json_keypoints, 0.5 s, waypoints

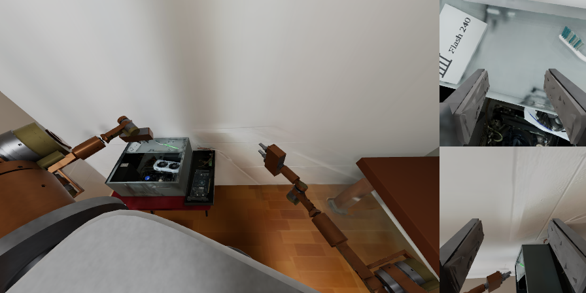R 704 40 277, 64 76 -10, -4 -10 -99, 44. L 527 760 241, 29 31 -91, 57 -81 -9, 37. Base. Head 23 49. Camera 114 22 919, 60 28 -75, 38 -92 -4
{"right": {"points": [627.1, -50.8, 288.4, 705.3, 43.7, 308.4, 703.0, 37.3, 244.6]}, "left": {"points": [492.9, 723.0, 349.7, 543.6, 736.8, 238.2, 511.1, 783.0, 243.6]}, "base": [0.0, 0.0, 0.000], "head": [0.398, 0.852]}

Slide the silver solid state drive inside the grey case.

{"right": {"points": [627.1, -50.7, 288.3, 705.1, 43.8, 308.2, 702.9, 37.4, 244.5]}, "left": {"points": [474.8, 824.8, 351.5, 504.7, 801.0, 234.3, 497.1, 857.1, 234.6]}, "head": [0.398, 0.851]}
